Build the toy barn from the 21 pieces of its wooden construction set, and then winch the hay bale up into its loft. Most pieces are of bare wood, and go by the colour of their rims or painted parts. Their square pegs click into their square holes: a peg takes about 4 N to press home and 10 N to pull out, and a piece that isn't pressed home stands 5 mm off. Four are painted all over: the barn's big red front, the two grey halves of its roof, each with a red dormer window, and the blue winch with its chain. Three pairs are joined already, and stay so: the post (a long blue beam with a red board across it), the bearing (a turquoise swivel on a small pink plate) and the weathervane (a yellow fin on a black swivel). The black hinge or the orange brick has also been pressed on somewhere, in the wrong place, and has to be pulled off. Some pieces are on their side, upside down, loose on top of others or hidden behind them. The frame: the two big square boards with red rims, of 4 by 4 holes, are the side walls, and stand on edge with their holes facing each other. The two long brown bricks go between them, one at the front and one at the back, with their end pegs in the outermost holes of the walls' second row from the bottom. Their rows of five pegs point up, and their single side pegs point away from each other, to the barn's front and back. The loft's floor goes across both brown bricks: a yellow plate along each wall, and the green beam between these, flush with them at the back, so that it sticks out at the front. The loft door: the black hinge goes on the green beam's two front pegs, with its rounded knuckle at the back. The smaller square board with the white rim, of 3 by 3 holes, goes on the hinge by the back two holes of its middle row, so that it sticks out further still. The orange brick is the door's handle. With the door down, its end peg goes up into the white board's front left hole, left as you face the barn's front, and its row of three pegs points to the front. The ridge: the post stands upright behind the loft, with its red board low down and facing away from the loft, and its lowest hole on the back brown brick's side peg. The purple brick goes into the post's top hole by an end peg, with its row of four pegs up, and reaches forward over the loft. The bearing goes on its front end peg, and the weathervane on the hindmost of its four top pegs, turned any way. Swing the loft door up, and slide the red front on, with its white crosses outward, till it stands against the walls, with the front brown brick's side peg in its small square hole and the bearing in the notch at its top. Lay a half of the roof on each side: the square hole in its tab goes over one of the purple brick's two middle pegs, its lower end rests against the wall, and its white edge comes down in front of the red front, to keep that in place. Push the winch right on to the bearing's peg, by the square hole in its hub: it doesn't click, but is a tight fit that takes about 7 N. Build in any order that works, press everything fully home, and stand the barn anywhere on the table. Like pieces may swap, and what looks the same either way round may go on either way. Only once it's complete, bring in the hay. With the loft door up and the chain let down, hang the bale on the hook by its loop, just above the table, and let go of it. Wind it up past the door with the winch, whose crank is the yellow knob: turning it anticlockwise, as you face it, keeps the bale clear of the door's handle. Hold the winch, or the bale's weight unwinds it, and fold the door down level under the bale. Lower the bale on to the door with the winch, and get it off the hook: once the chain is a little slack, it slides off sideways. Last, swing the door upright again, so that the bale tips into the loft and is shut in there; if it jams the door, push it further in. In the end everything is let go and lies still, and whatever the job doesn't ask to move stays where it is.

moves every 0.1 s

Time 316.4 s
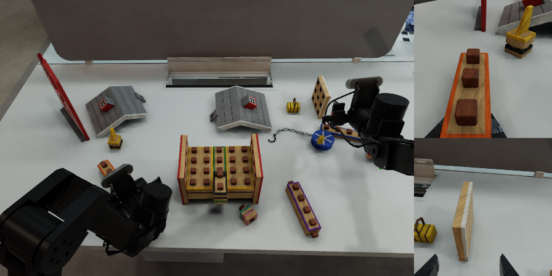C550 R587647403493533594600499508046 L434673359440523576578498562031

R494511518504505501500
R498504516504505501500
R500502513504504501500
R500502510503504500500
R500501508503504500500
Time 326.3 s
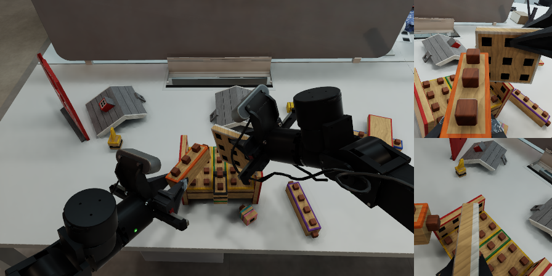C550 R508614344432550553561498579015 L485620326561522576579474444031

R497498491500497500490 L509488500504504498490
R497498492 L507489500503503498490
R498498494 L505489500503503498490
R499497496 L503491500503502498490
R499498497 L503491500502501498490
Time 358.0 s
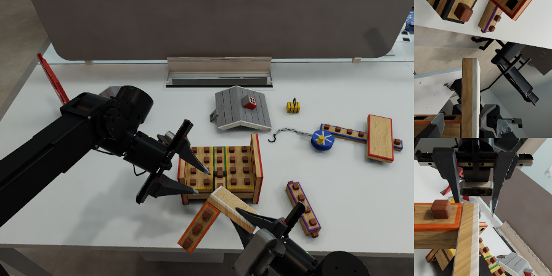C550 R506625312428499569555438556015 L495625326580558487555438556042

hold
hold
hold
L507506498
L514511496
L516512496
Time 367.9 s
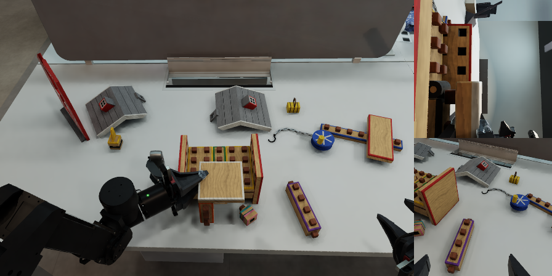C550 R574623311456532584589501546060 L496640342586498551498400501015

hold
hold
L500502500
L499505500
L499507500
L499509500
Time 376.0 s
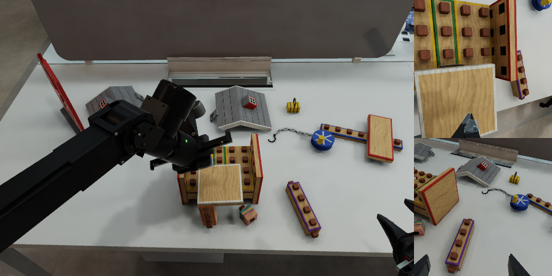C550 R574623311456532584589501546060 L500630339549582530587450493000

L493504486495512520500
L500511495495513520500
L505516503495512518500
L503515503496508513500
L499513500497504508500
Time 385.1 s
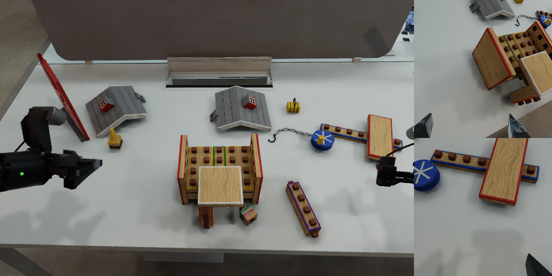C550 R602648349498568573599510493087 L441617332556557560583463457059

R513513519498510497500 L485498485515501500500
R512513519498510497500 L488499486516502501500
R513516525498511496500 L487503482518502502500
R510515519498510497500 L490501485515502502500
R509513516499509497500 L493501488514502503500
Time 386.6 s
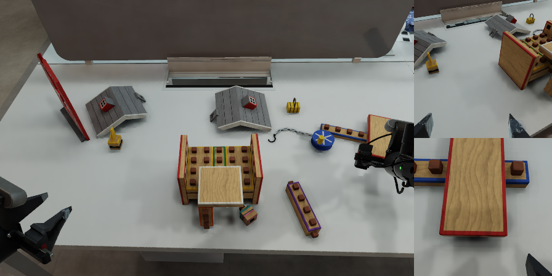C550 R608665366518573566595503470087 L429624317548531582587496451059

R504501504501503498500 L501500497505501501500
R503498503501502498500 L502498499504502500500
R503497502 L501498500
R503497502 L502498500
R503498501 L502498500
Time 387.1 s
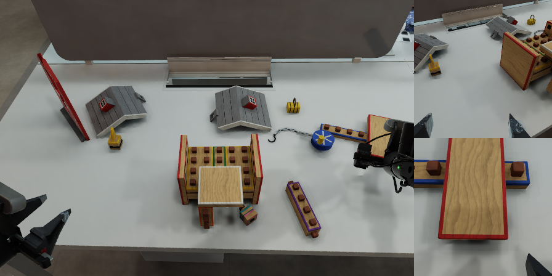C550 R609666367519573566595502470087 L429624316548529583587498450059

R503498501 L502499500
R502498501 L502499500
hold
hold
hold
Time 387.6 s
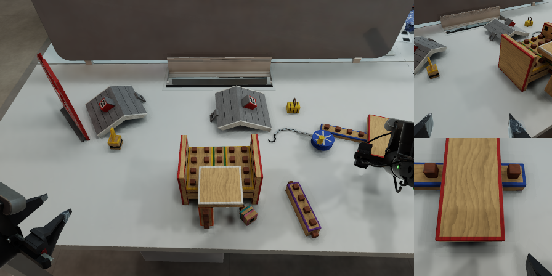C550 R609665367521573566595502469087 L429624316549528582586498449059

hold
R503506508
R505511514501501500500
R505513514
R504507508
R503504507
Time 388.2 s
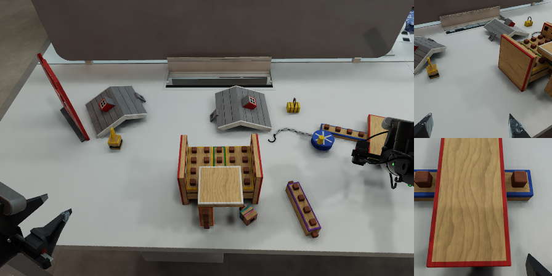C550 R611669372521572566595502468087 L429624316549528582586498449059

R503505507
R503507507
R503506506
R503505506
R503505505
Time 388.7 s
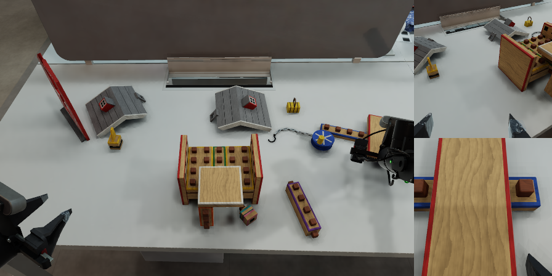C550 R612672375521572566595502468087 L429624316549528582586498449059

R503505505501500500500
R502504504
R501502502
hold
hold
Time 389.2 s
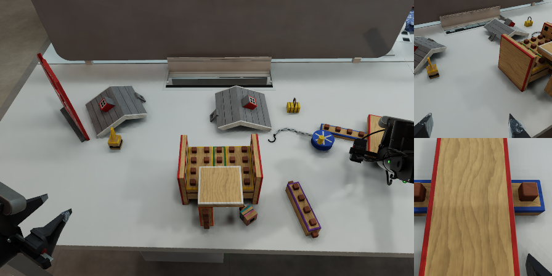C550 R612673376521571567595502468087 L429624316549528582586498449059

hold
R501500500500500500460
R501501500500500500460
R501501500500500500460
R500500500500500500460
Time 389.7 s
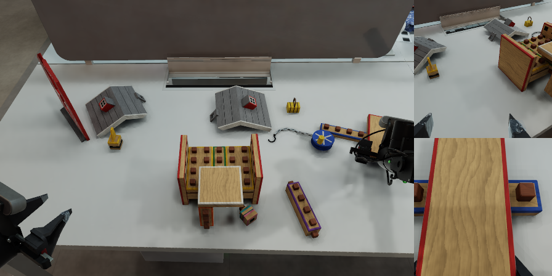C550 R612673376522571567595502468063 L429624316549528582586498449059

R500500499499500500460
R500500499499500500460
hold
hold
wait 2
R497494498 L504493506505504505493
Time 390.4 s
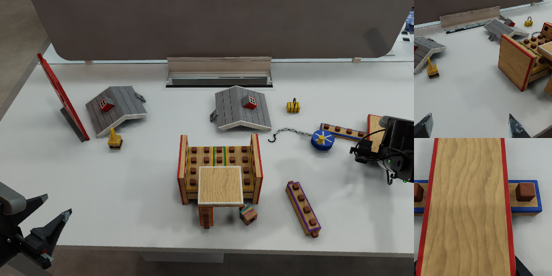C550 R612673376522572566595502468063 L430624316550528582586499448058

R494487496499498501490 L508487511510509509493
R488475499499495500490 L510483514514511512500
R484464505500493498490 L510481514516511512500
R486470508502494498490 L506487509511506508500
R481474507502492498490 L506488508510506507500
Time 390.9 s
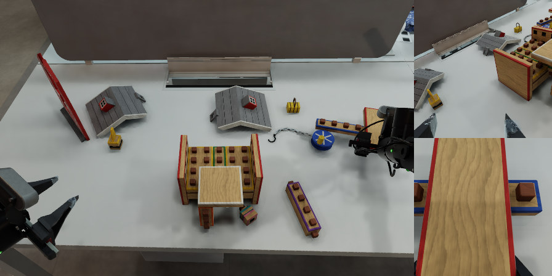C550 R608664376519574565596500473063 L434619321559521578576520438053

R475475506501489498490 L508488509511507508500
R476472507502489497490 L507488508511507508500
R472470508503487497490 L508486508512507508500
R471470506502487497490 L511485508513508508500
R474474505501488497490 L509487507511506507500
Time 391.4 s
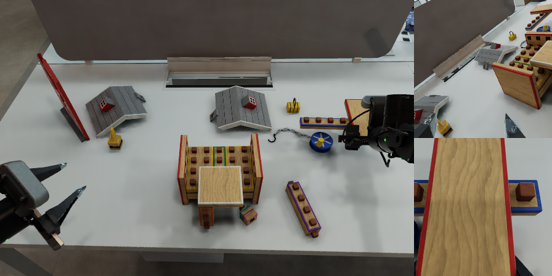C550 R596655378510574566599495490063 L439614325566515573565538434053

R472472504502487497490 L509487507512506507500
R471471502502487497490 L511487507513507508500
R474472502502488498490 L510487506511506507500
R472471501503488498490 L511487506512506507500
R470471498502487497490 L512487506513507507500
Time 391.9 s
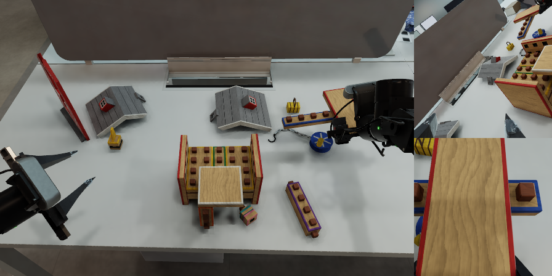C550 R585645378502575566599490509063 L444610328573510567552556435053

R473473499503488497490 L510488505512506506500
R472472498503487498490 L511487505513506506500
R471471495503487497490 L513487505514507506500
R474473495503488498490 L511488504513506506500
R472472494503487498490 L512488503513505506500
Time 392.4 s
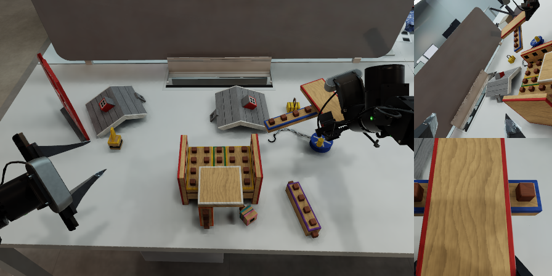C550 R572635376493574566595484527063 L450606329580504559539572442053

R471471492503486498490 L514488503514506506500
R474473492503488498490 L512489503513505505500
R472472490503487498490 L512488502513505504500
R472472488503487498490 L514488502514506504500
R475474489503488499490 L512489502513505504500
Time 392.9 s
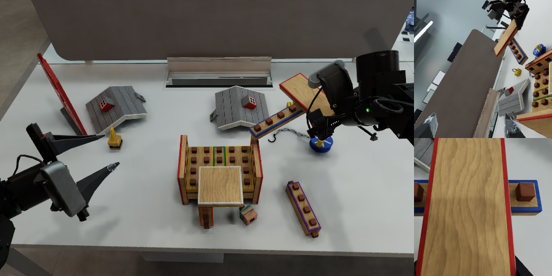C550 R561626371484575565587480544063 L457602330587499550528584454053

R474473487504488499490 L512489501514505504500
R473473484503487498490 L515489500515505504500
R475474486503487498490 L513490500513504504500
R476474484504487499490 L513490499514504503500
R476474481503487498490 L514490499515505503500
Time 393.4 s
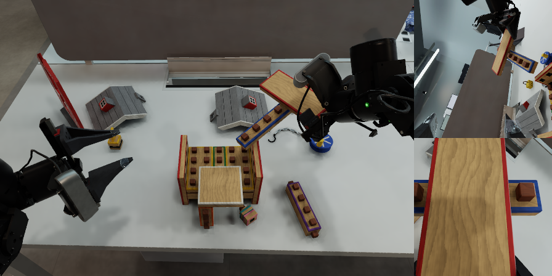C550 R550616364477574563577475559063 L464598329592495540518594470053

R477475483503488499490 L512491499513504502500
R477475481504487500490 L513491498514504502500
R477475478504486499490 L515490497515505502500
R478476480503487499490 L513491498513504502500
R478476478504487499490 L513491497514504501500
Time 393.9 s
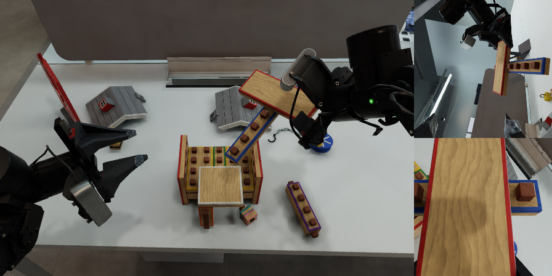C550 R541607355468574560563470571063 L472596327595491528513598488053

R480476475503486499490 L515492496515505501500
R482478477503488500490 L513492496514504501500
R482478476504487500490 L513492495514504500500
R481478472504486499490 L515492494515504500500
R482479475503487500490 L512493495513503500500
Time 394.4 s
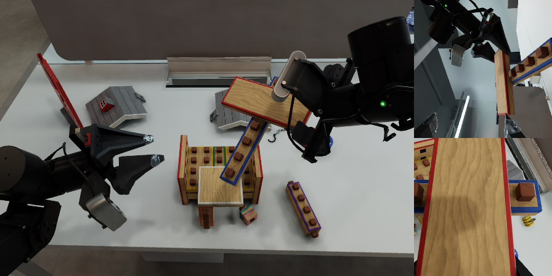C550 R534598344461573555548465581063 L479593323598487516511599509053

R481479475504486500490 L515495498515504499500
R479480473504484499490 L519497500518506499500
R484485480503488500490 L513497501513503499500
R482491491503489501490 L513502510511502498500
R480496498503490500490 L516508518511502498500
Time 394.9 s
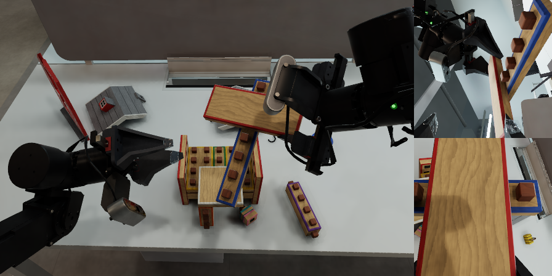C550 R527593336454573551532460586063 L487595324599485504514595528053

R478497500503489500490 L516511520510502498500
R482496500503491501490 L511505514509501498500
R485497502502493502490 L508504511506500498500
R485498504502494502490 L507505510504500498500
R486498504502495502490 L506505509503499499500
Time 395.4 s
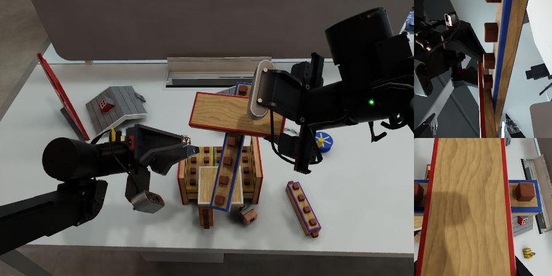C550 R521595337451573547522458588063 L492600330599484498516591537053

R487497503502495503490 L505504508503499499500
R489495503502496503490 L504503508
R489495503502496503490 L504503508501499499500
R489496503502496503490 L503502507502499498500
R489496503502496503490 L504502507
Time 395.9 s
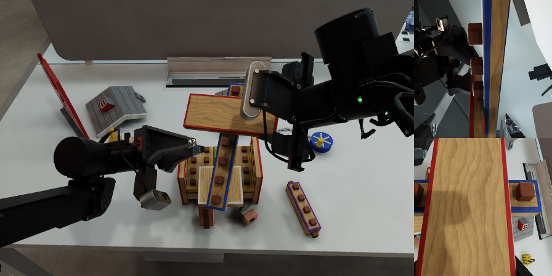C550 R518596339450573546519458589063 L495602332599483496517590541053

R489496502502496503490 L503501506501499499500
R491495501502497503490 L501498505
R493494500502498503490 L500498504
R494494500502498503490 L500498504
R494494500502498503490 L500498504
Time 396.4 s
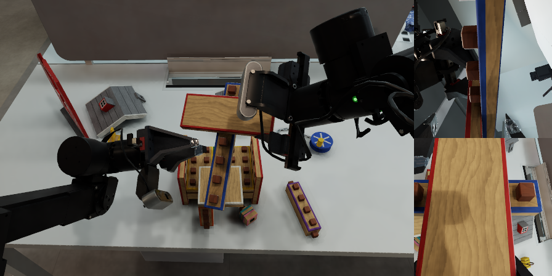C550 R517596339449573546518457588063 L495603332599483495517589542053

R494495500501498503490 L500498504
R496496499501498503490 L500499504
R497497499 L500499504
R499498500 L500499503
hold
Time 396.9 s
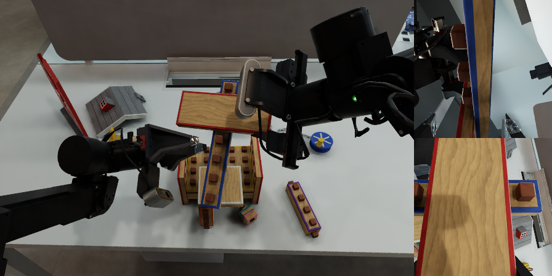C550 R516595339447571546518457588063 L495602333598483497517589542053

hold
hold
hold
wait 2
L509499499
L516497499500500499500
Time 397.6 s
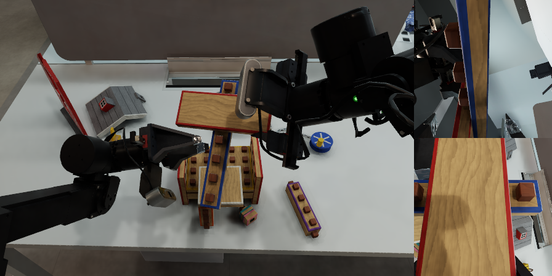C550 R516594339446571546518456588063 L497602333598482497517589541053

L518496499
L510497500
L508499500499500500500
L509498500
L509498500
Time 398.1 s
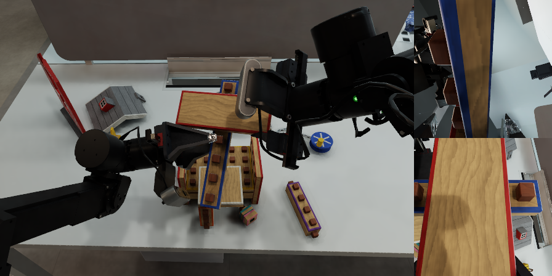C550 R516594339446571546518456588063 L503601333598482497518590540053

L508498499
L507499500
L507498500
L508499499
L505500499
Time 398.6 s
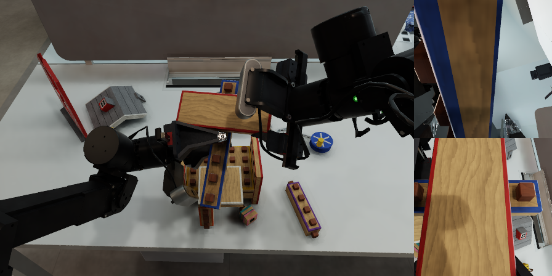C550 R516594339446571546518456588063 L507601333598482497518590540053

hold
hold
hold
hold
L500499500500501499460
L500500500500501499460
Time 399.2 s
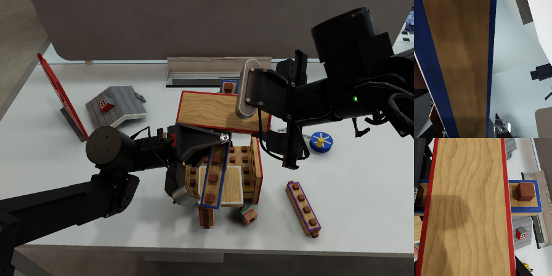C550 R516594339446571546518456588063 L507601333598481497518590540032

L500499499500501500462
L500499499500501500474
L500500499500501500474
L500500498500501500474
hold
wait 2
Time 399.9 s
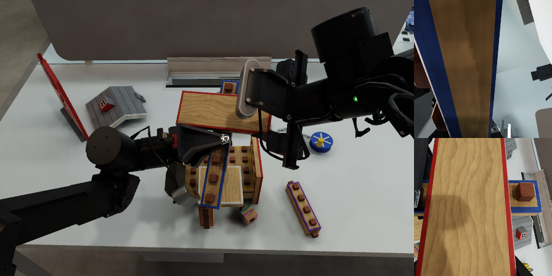C550 R516594339446571546518457588063 L507601333598481496519590540027

hold
R500500500500500499525
R500500500500500499524
R501501500500501499519
R501504500 L500498503
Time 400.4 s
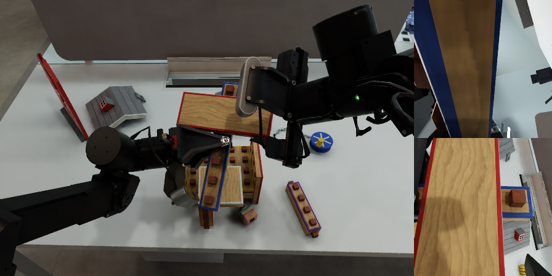C550 R516593339445570546518456588085 L507601332598482494519590539027

R501504500 L500498503
R502503500 L500498502
R502503500 L500498502
R508494494 L499499502
R515484488
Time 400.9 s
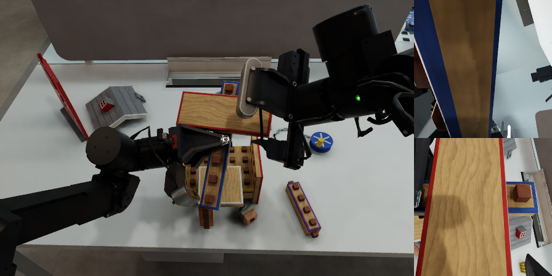C550 R517592338447571546518456588086 L507601332598481496519590540027

R518477484
R518477483
R510488488
R503497493
R500501497
